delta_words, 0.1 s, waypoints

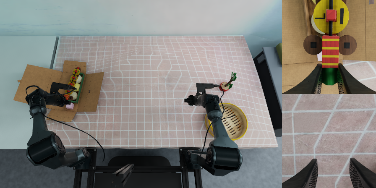R 299 910 299, 0 95 31, 100 0 0, 40. L -437 891 285, 5 98 21, 98 -1 -21, 19. Camera 1016, 0 94 35, 100 0 0

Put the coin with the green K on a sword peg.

R right 1 ccw 1 close 1 L left 61 down 3 away 3 ccw 6 close 14
